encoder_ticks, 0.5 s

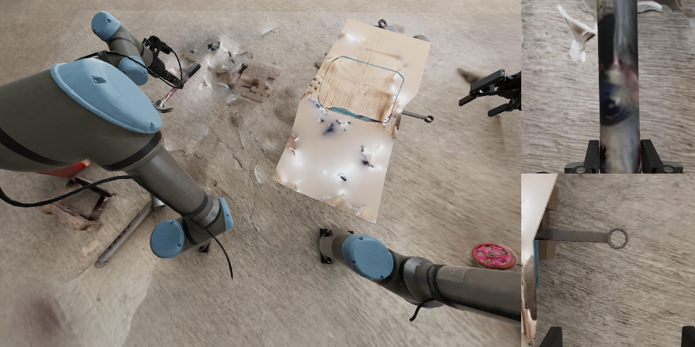R joints -113 -98 -82 -91 96 -5, 460 -626 325, 3 9 -100, -31 -95 -9, 88. L joints -60 -113 -92 -54 75 57, 681 466 165, 30 -16 -94, -48 -88 0, 34. Camera 70 -1 764, 30 5 -95, 8 -100 -3
760,928,1114,1010,3139,1986,88,1368,760,1002,1431,2897,2696,34

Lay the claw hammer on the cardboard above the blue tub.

760,928,1114,1010,3139,1986,88,1219,848,967,1408,2925,2570,0
